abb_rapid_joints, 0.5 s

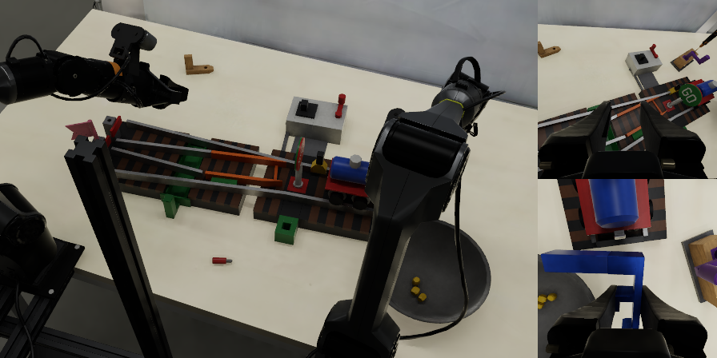R joints -9 108 -75 11 60 -101, 369 -285 119, 6 14 -99, 100 1 7, 24. L joints -24 65 -38 -18 18 1, 295 151 224, 71 -37 -61, -24 -93 29, 33. Camera -360 -317 960, 57 25 -78, 40 -92 0
T_ROB_R: MoveAbsJ [-8.8,107.6,-74.9,11.4,59.9,-101.4], vmax, fine, tool0;
T_ROB_R: g_MoveTo 24.1;
T_ROB_L: MoveAbsJ [-23.8,64.5,-38.5,-18.1,18.0,0.9], vmax, fine, tool0;
T_ROB_L: g_MoveTo 32.6;

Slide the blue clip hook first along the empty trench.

T_ROB_R: MoveAbsJ [-7.3,92.2,-61.3,24.3,60.8,-93.6], vmax, fine, tool0;
T_ROB_R: g_MoveTo 0.0;
T_ROB_L: MoveAbsJ [-29.5,64.3,-31.5,-11.5,0.7,5.4], vmax, fine, tool0;
T_ROB_L: g_MoveTo 32.8;
